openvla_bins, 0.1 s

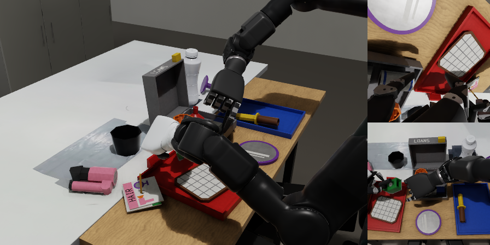R 103 15 1013, -29 94 15, -2 15 -99, 45, tips 22 63 204, 17 127 203, 3 68 134, -20 76 137, -43 84 138. L -4 22 928, 37 1 93, -90 -23 36, 15, tips 7 92 183, 9 131 180, 20 97 133, 42 104 129, 65 111 125. Camera 578, 1 -88 -48

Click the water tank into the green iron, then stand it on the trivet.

127 125 132 127 142 128 135 128 128 128 128 128 128 128 128 128 128 128 128 128 128 128 134 129 126 140 129 121 14 128 128 128 128 128 128 128 128 128 128 128 128 128 128 128
